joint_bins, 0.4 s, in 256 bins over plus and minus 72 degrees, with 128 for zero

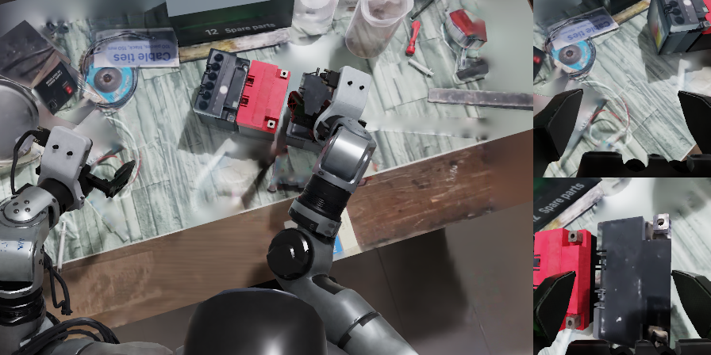R joints -89 26 -69 12 -63 74 34, 396 -65 94, 60 22 -77, -19 -90 -40, 82. L joints -16 65 31 -24 -50 77 -30, 287 255 157, 68 -31 -67, -40 -91 1, 82. Camera 141 8 861, 17 0 -99, 4 -100 0

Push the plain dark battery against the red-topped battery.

121 132 118 134 138 121 110 255 128 128 128 128 128 128 128 254
